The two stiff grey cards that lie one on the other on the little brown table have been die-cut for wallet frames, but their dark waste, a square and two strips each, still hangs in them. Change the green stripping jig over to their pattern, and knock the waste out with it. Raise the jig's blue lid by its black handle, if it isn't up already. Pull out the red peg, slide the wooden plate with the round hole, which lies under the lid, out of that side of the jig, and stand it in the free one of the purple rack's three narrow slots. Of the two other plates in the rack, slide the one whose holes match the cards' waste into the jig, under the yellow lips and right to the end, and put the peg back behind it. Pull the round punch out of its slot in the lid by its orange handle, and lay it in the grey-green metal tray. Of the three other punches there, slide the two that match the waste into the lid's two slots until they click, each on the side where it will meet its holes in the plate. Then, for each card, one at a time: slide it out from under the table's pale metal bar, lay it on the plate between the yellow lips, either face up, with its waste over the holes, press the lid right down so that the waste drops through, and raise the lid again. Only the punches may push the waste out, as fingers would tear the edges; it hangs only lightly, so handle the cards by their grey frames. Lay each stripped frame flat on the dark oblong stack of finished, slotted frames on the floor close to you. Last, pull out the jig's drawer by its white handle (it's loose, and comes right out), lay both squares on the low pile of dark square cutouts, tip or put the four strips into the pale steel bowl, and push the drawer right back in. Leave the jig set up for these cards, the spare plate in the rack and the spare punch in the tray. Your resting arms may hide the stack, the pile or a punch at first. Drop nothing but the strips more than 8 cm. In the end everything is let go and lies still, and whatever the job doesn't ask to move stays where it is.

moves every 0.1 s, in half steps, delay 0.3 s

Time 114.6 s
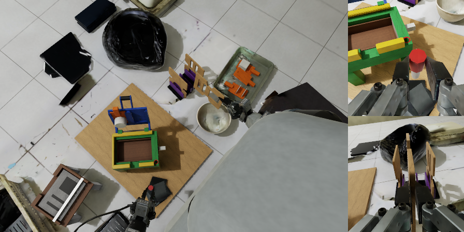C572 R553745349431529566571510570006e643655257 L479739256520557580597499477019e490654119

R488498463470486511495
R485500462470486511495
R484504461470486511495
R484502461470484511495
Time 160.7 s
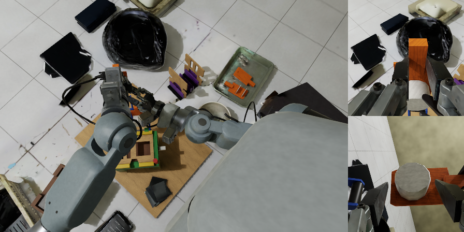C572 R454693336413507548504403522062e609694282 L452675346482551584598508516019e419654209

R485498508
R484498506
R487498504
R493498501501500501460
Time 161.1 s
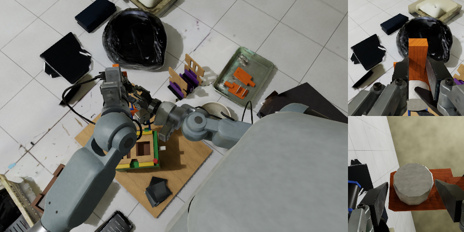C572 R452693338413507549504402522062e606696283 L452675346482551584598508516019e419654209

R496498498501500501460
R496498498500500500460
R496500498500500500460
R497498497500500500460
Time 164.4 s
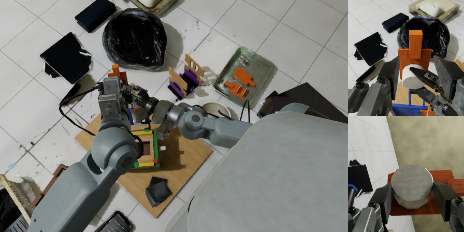C572 R451691340414504551508403521048e605696281 L455667333482551584598508516041e413642201

R563532537489520512490e524486470
R560532534488518511490e524486479
R560532534490518509490
R562530536489520512490 Le493466504
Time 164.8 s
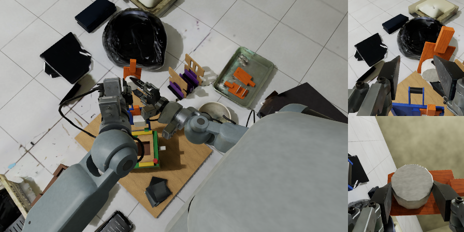C572 R464696347422500562522406527048e608694273 L455667333482551584598508516041e412636201

R560532534489520512490 Le493460504
R562532533489520512490e515490489
R563532535489520512490e517490501
R556530530490518509490
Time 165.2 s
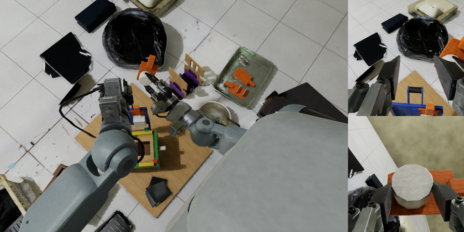C572 R475701354431498572534411530048e611692268 L455667333482551584598508516041e411633201

R559530533488518511490 Le497478503
R563528535489520512490e509494492 Le496474504
R563530535491520511490e511494503
R556530530491518511490
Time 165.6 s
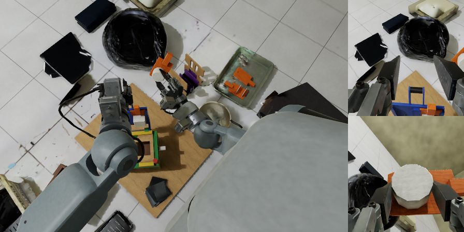C572 R487706361442497581547418531048e613691265 L455668333482551584598507516041e411631201

R559530533489518512490
R560530534489518512490e506496500
R563530535489520512490e508498512 Le498482504
R559530533491518514490 Le498480504
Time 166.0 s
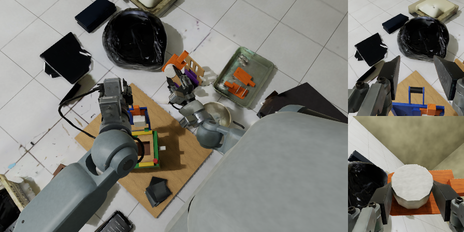C572 R499711368454498589559425529048e613691263 L455668333482551584598508516041e410628202

R556528533491518514490
R562532536491520511490
R563530535489520512490e505500517
R563530535489520512490e511498528
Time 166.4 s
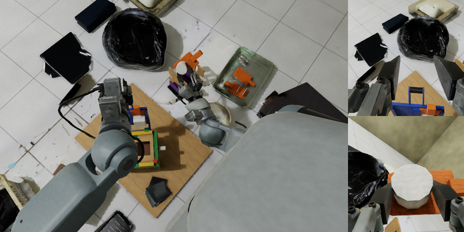C572 R511716375467501594571434526048e613690263 L455667333482551584598508516041e410626202

R553528533492518512490
R556532533491518514490
R562532536492520512490e499502514 Le498486504
R537518523495512507490e508498527 Le498486504
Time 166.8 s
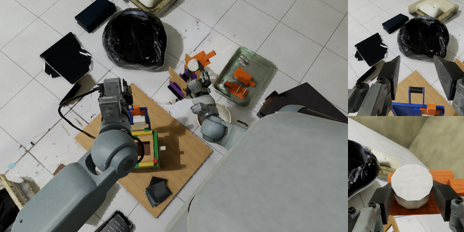C572 R524722381480506598580443520048e613691265 L455668333482551584598508516041e410625202

R530518521495510507490
R545528527491516511490
R560532534489520512490e498502513
R538518522495512507490e509498522
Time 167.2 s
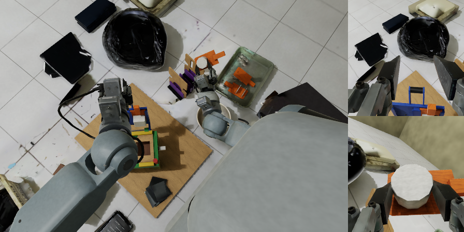C572 R533727386490510599586451514048e613691267 L455668333482551584598508516041e410624202

R536516522497510505490
R548532527492514512490
R560534534491518514490
R540520523494512508490e502500520
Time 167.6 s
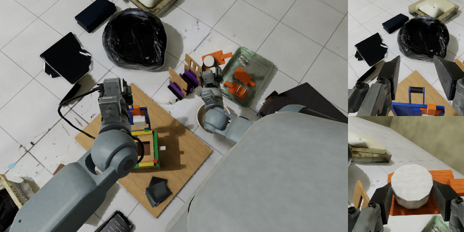C572 R542733392500515599590457507048e612692269 L455668333482551584598508516041e410624202

R537520523495512507490e504500526
R545530527494516511490
R558536531491520514490
R540522523494512508490 Le500490503
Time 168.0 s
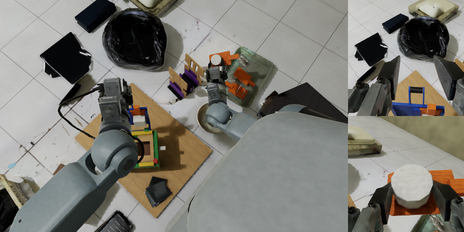C572 R551738397508521597594465500048e611693270 L455668333482551584598508516041e410624202

R540520523495512507490e503500521 Le500488503
R549534528492516512490e500502527
R555534534492518512490
R538522522495512507490
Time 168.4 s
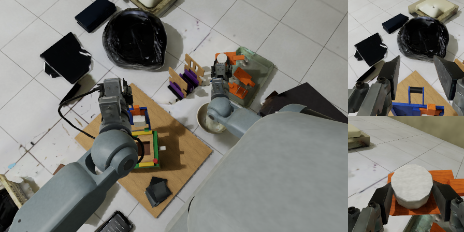C572 R560744402517528595596472491048e609694273 L455667333482551584598508516041e410623202

R540522523495512507490
R551536527491516511490
R562536533491520514490e491504526
R541524522494514508490e499500523
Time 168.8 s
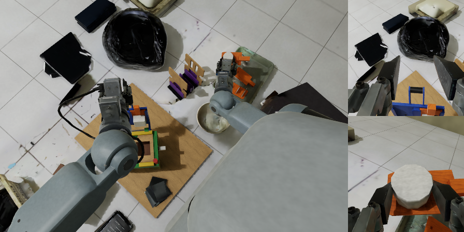C572 R568750407524534591596478483048e608695277 L455668333482551584598508516041e410622202

R541522525495512507490
R548534527492516512490
R562534533492520512490
R543522524495512507490
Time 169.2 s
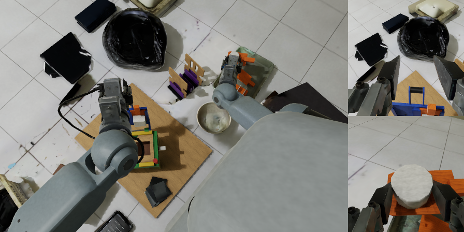C572 R577757412530541586595485474048e606696280 L455668333482551584598508516041e410622202

R543524524494512508490
R551536527491516511490
R560534534492520512490
R541524522494514508490
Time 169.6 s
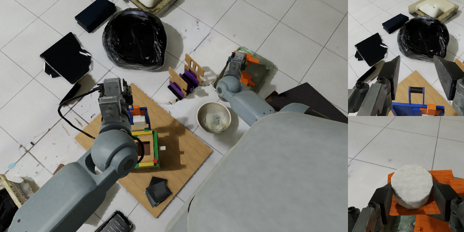C572 R586763417536549580593490465048e603697284 L455668333482551584598508516041e410622202

R543526521494512508490
R551536527492516512490
R563536532491520511490
R551538527492516509490
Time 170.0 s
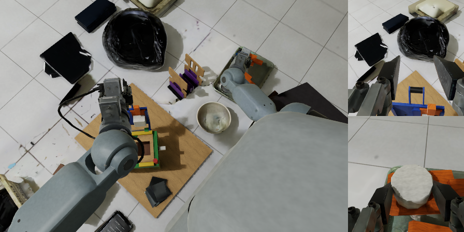C572 R595770422539556573589495456048e600697290 L455668333482551584598508516041e410622202

R539538519494512508490
R528532510495510507490
R515528505498506504490
R507528502
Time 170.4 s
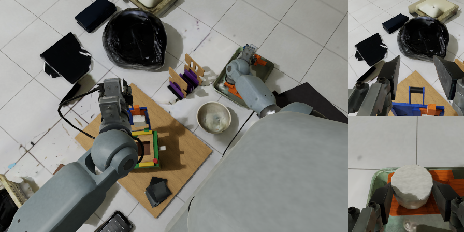C572 R604777427543562565584499446048e597697297 L455668333482551584598508516041e410622202

R506528497
R504524499
R503520500
R503516500
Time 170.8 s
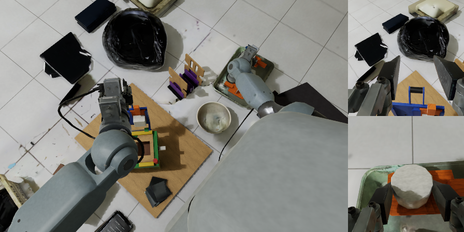C572 R606782428543564564583500444048e594697300 L455668333482551584598508516041e410622202

R503514500
R503516500
R503514500
R501506499
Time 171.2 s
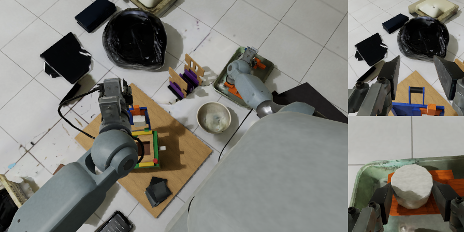C572 R607785428543564564583500444048e593697302 L455668333482551584598508516041e410622202

hold
hold
hold
R503514500496500501490
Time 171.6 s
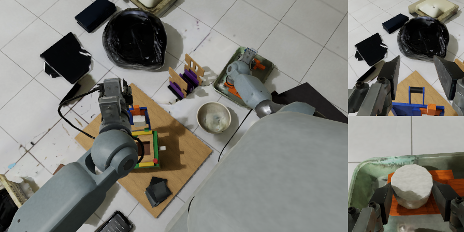C572 R607787428543564564583500444048e592697303 L455668333482551584598508516041e410622202

R501528499491500502490
R501522499
R500518500
R500520500
R501522499
R501518499
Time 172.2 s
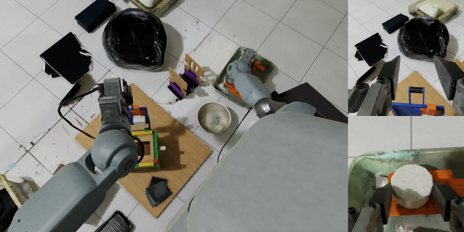C572 R607791428543566561583499444048e590697305 L455668333482551584598508516041e410622202

R501516499
R500516500
R501516499
R501512499
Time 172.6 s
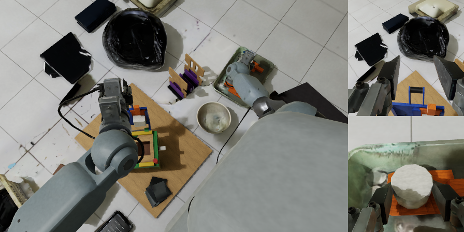C572 R607795428543566561583499444048e589697307 L455668333482551584598508516041e410622202

R503506500500500500515
R501502501500500500515
R501500501500500500513
hold
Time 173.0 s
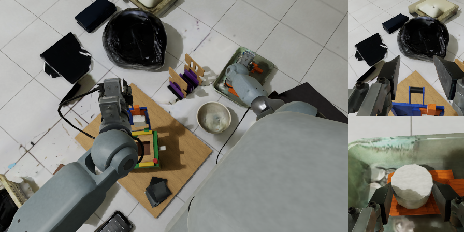C572 R607797428543567561583499444048e587697308 L455668333482551584598508516041e410622202

hold
hold
hold
R500464500
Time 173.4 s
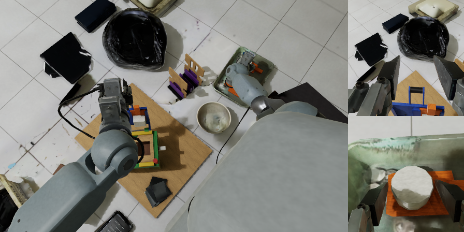C572 R607797428543566561583499444062e589697307 L455668333482551584598508516041e410622202

R500426500500496500500
R500428506499480501500
R504452507496468498500
R511476501495464497510
R506488497493464498510
R505494490490464498506
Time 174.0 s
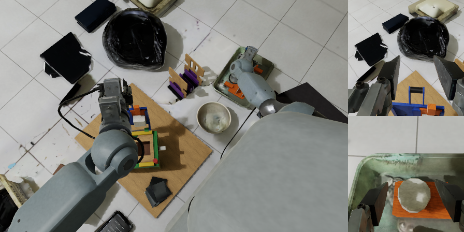C572 R607785429535568564589497455062e599695302 L455668333482551584598508516041e410622202

R502494487492464497500
R501496480493464498500
R501500475492462497500
R502500472492462497500
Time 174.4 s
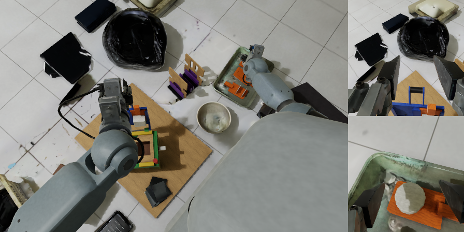C572 R607783429517572568598495481071e612689299 L455668333482551584598508516041e410622202

R500498470492464497500
R499500466492464497507
R496500466492464497507
R498500464492464497505
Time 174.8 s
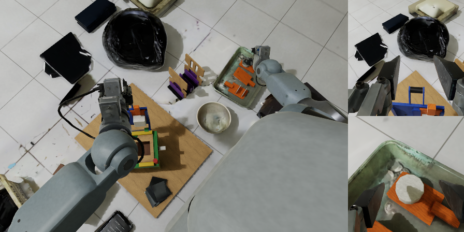C572 R606782424499575566599494508071e624680299 L455668333482551584598508516041e410622202

R496500463490464498500
R498502462490464495500
R501502462490464495500
R501502459490464498500
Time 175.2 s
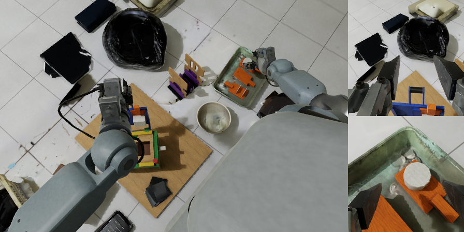C572 R603782418482579559593494535078e632671301 L455668333482551584598508516041e410622202

R503502462492464497500
R505504461492464497500
R501502462492466497500
R506504476495480497500
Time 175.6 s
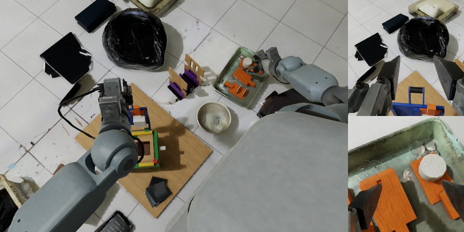C572 R601781410469582548580496560078e636662306 L455668333482551584598508516041e410622202

R504504480496482498500
R500504476495478497500
R500502482496480498500
R498500491497488500500
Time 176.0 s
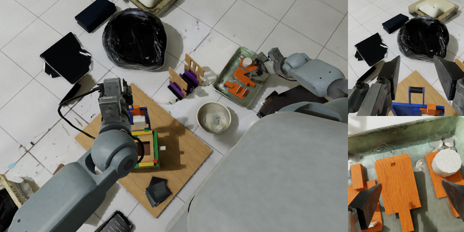C572 R601781404461584537567498574078e637658310 L455668333482551584598508516041e410622202

R499508496499494499500
R494510500499496499500
R493514498497496500500
R493514498499494501500
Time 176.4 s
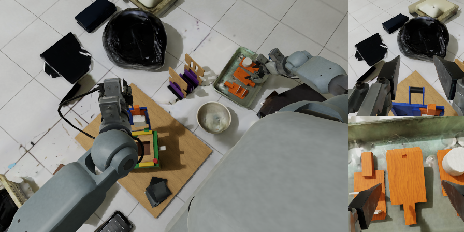C572 R600782402459586531559499581078e637657313 L455668333482551584598508516041e410622202

R496510501
R500506500
hold
hold
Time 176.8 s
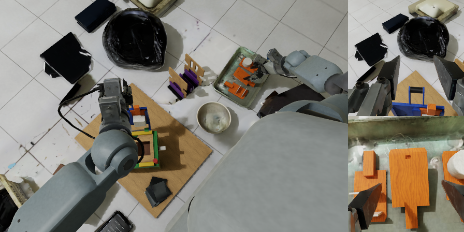C572 R599784402458586529556500583078e635658314 L455668333482551584598508516041e410622202

hold
R493518501
R487532506
R488524505
R491518508
R493520507499500499500
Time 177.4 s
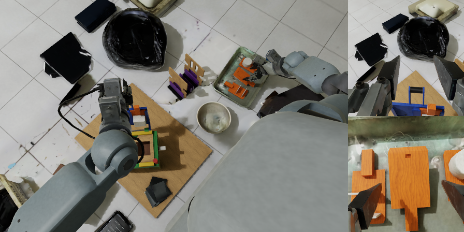C572 R597788402457586528556500583078e633661315 L455668333482551584598508516041e410622202

R491520505
R493514507
R497510503
R496510501
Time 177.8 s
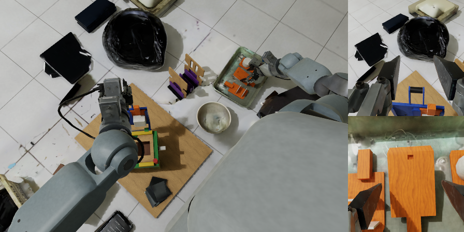C572 R596792403458586528556500583078e629665316 L455668333482551584598508516041e410622202

R497512503
R494512503
R496512504
R497506503500500500460
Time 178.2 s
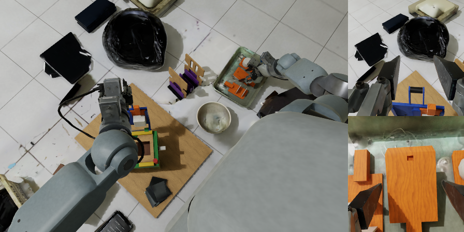C572 R595794404458586528556500583078e627667317 L455668333482551584598508516041e410622202

R499502501500500500460
R500500500500500500460
R500500500500500500460
R500500500500500500460
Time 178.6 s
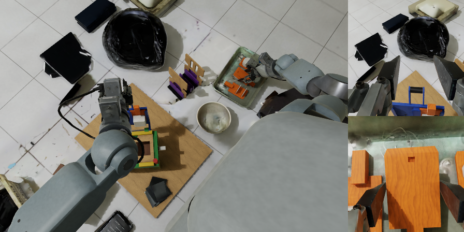C572 R594795404458586528556500583062e625669317 L455668333482551584598508516041e410622202

R500500500500500500460
R500470500
R500440500
R500434503
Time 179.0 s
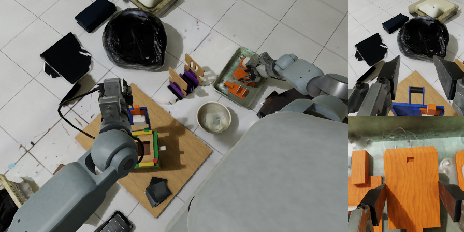C572 R594795404458586528556500583062e627667317 L455668333482551584598508516041e410622202

R488440492499498501490
R481440485494500503490
R466442477488500508490 L509510492507510510500
R454448469485502511490 L518518484512520519500
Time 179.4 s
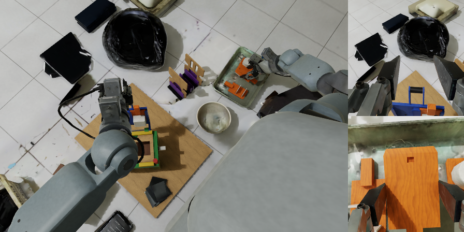C572 R594784404458586527556501583062e633659316 L455668333482551584598508516041e410623201

R467470478491502508490 L515528478502514511500
R463472477490500509490 L512522484502510509500
R455468468484502512490 L512514486509514513500
R445460466482502513490 L512524481508516515500
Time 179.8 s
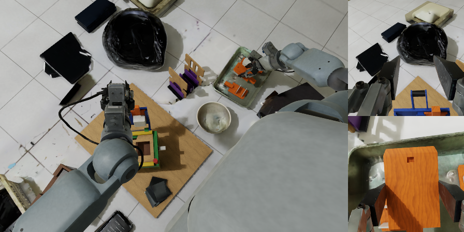C572 R587775399453586521557511581062e637652316 L457670331486546588598516508041e410624197

R464474478488502508490 L508520485502510509500
R464474478490502507490 L508518488502508509500
R455466468485504511490 L512514486509514513500
R444458464482502513490 L514524482506516513500
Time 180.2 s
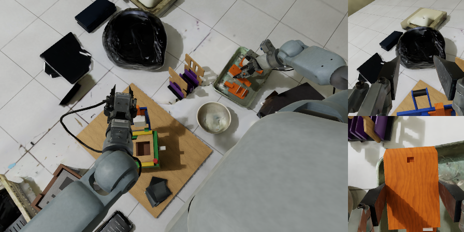C572 R579769393447584513557524578062e639650315 L460672329491539592597525499041e410625192

R464474478488500508490 L506520486501508507500
R464474478490502509490 L506516489505508509500e504512480
R455466468484504512490 L511514488509514513500e504514475
R445460463482502513490e502474514 L510528481506514513500
